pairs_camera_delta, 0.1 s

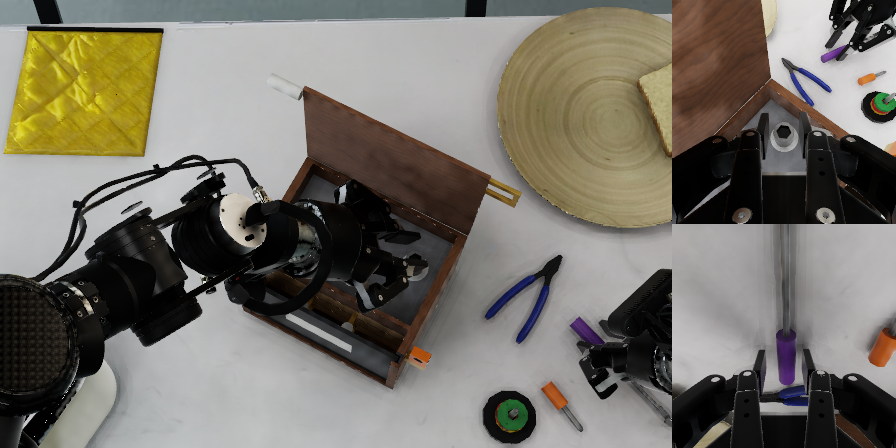R 305 133 1179, -28 -2 96, -76 62 -21, 35. L 79 29 1067, 69 10 71, 20 93 -32, 29. Camera 1175, 0 -33 -94

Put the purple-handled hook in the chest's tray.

R: position x=-1 y=+1 z=+1 rotation rx=-0.1 ry=-0.1 rz=-0.1 grip=-4 | L: position x=+0 y=+0 z=+0 grip=-1
